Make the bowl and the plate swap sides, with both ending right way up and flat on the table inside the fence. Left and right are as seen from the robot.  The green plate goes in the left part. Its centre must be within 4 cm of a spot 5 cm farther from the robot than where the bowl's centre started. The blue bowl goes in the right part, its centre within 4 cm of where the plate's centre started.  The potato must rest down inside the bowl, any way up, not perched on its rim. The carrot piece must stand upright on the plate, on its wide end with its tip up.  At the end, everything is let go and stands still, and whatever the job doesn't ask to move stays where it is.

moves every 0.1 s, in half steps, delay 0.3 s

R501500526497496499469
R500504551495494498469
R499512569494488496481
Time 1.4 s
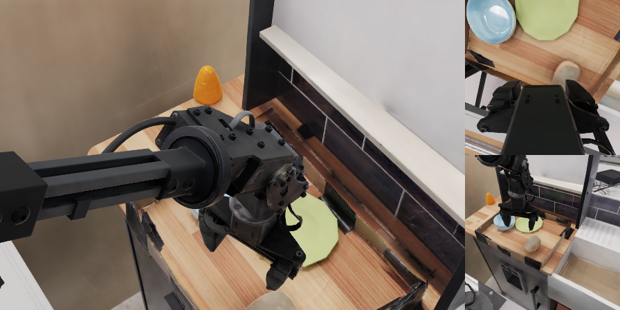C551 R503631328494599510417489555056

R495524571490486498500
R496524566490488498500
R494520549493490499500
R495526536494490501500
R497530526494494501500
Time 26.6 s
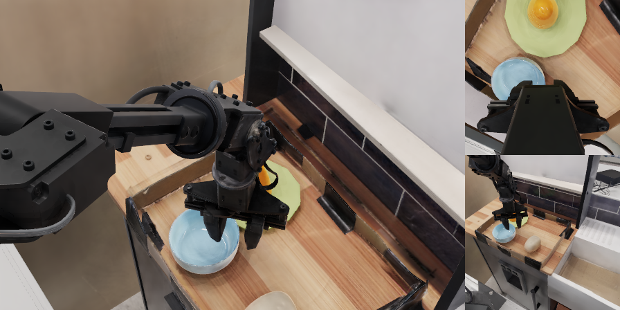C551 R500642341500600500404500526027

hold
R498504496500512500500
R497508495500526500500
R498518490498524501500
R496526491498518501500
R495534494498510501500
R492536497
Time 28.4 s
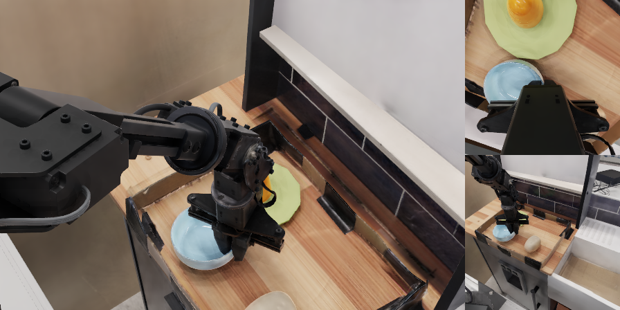C551 R500647339499600499410500544005

R507482506
R504494505
R504494503
R503496501
R503496501
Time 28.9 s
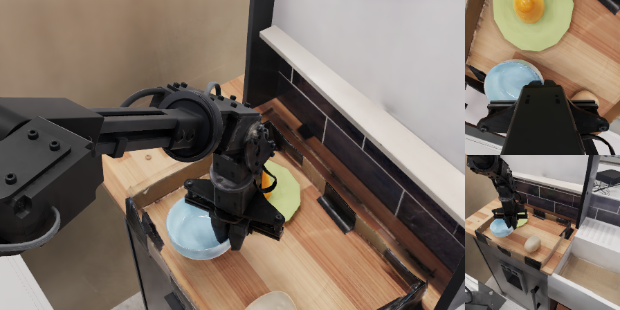C551 R500641339499600500410499544005

R503496501
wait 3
R517504499500506500496
R536508496500512500496
R558508493500522500496
R569508488498528501496
R552508489498520501496
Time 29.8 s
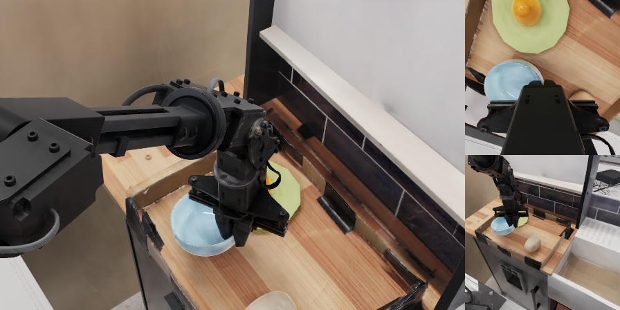C551 R503640340501600502412500547005

R552510489499520503496
R555514490499524503496
R543512493500520500496
R534520493499516503496
R531522496499514503496
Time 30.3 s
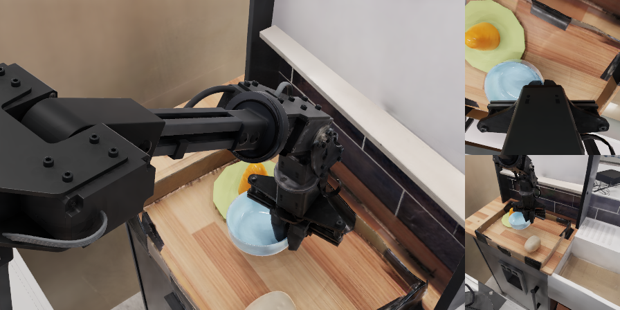C551 R518640339501600502421500561004

R531524496499514503496
R524522495499512503496
R519518498499510503496
R514516498498508501496
R508512498
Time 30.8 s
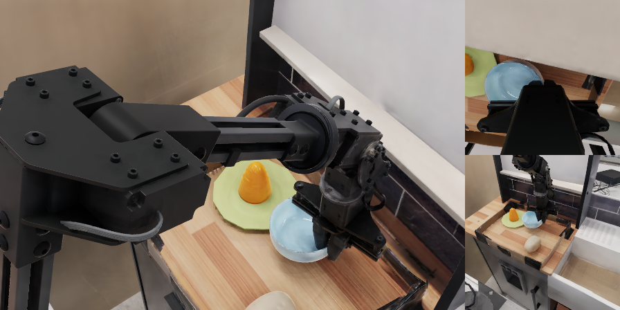C551 R525644338501600501427500569004

R499512498
R496516497
R492520497
R492522497
R492516497499500503514
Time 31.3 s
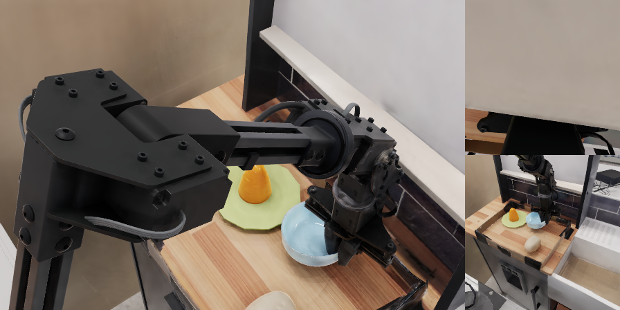C551 R527645338501600501430500571004

R493512499499500503514
R493508499501500502511
R493508499
R493510499
R495508498
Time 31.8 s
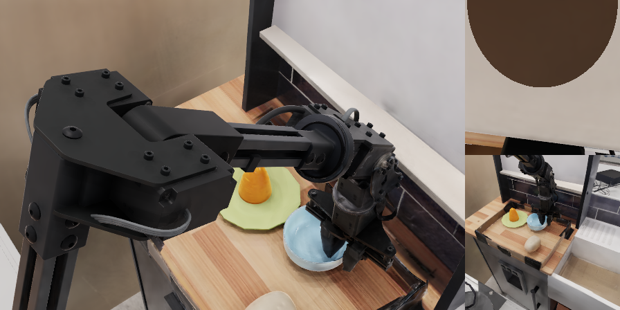C551 R528647338502600501430500571017

R497506499
R497504499
hold
hold
hold
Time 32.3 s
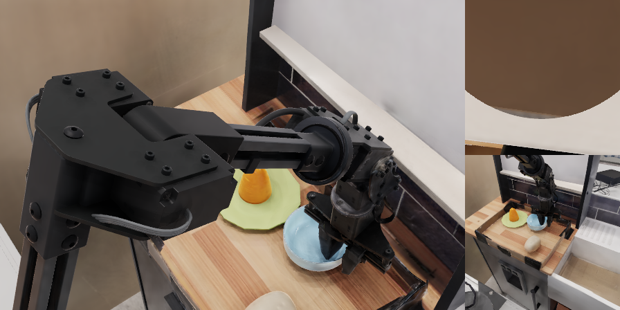C551 R527648338501600501430500571017

hold
R502472499
R505444497500502500500
R482432480500510500536
R462424465503514496535
R447450458501514497523
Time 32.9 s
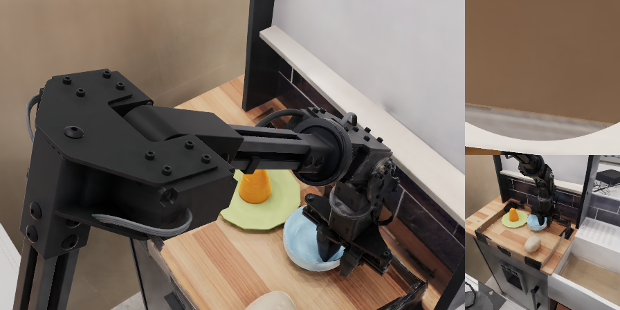C551 R526646336498600499430500571017

R446480461501512497505
R454492468502510499500
R469492481501506497500
R478500486501504497500
R482508489502504499500
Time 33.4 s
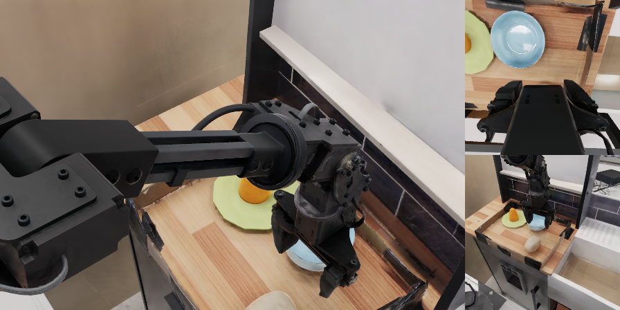C551 R515637328499600500439500579052

R482510489
R483506492500502500500
R487504495
R489504496501502497500
R489504496
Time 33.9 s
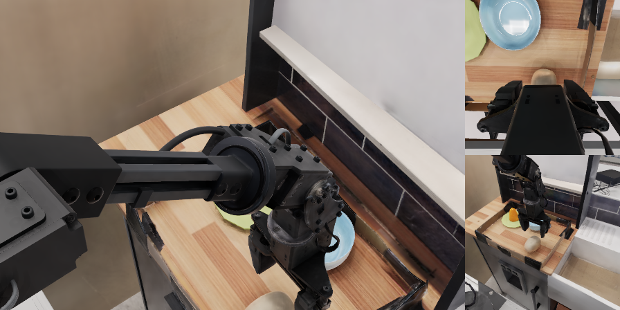C551 R511639324499600500442500582052

R487504495502502499500
R490502498
R496498500
R498496501
R499496503
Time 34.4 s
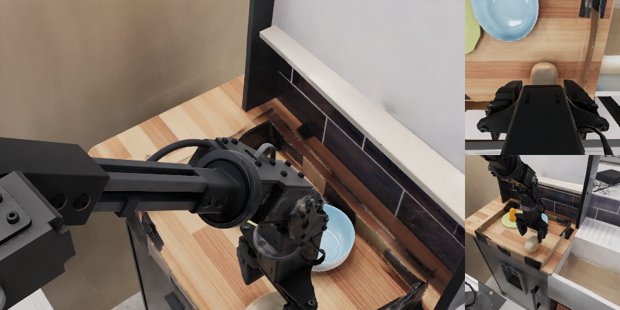C551 R509641322499600500444500583052

R499496503
R499496503
hold
hold
hold
hold
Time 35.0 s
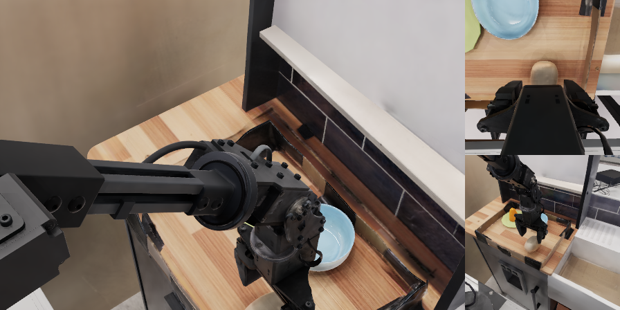C551 R509640322500600500444500583052

R499522498500502500500
R497544499500506500500
R496550497498506501500
R496548495497506504500
R496530495497502504475
R497512495496500502475
R499504498498500501485
